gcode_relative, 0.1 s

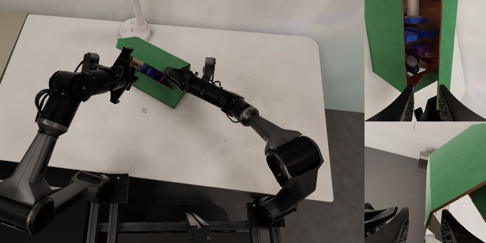R 361 85 252, 37 93 1, 17 -6 -98, 31. L 329 187 288, 64 -29 -71, 65 -28 71, 23. Camera -23 2 878, 34 4 -94, 12 -99 0

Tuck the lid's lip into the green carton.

T1 G91 G1 X0.0 Y0.0 Z0.0 A-0.3 B0.1 C-0.2 S0.0
T2 G91 G1 X0.0 Y0.0 Z0.0 A0.0 B0.0 C0.0 S24.0
